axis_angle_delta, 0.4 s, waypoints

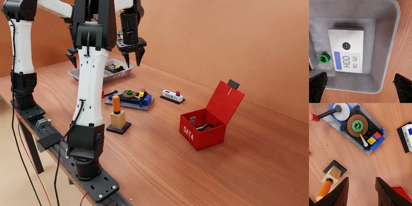R 347 -26 214, 11 7 -99, 92 -38 7, 37. L 334 366 118, 9 4 -99, -100 0 -9, 86. Camera -183 -695 521, 60 62 -50, 72 -70 0

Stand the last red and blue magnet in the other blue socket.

right position: 6.1 2.1 -2.1; rotation: 0.17 0.03 -0.99 30.8; gripper: 3.6
left position: 0.0 0.0 0.0; rotation: 0.03 0.88 0.48 0.1; gripper: 8.7
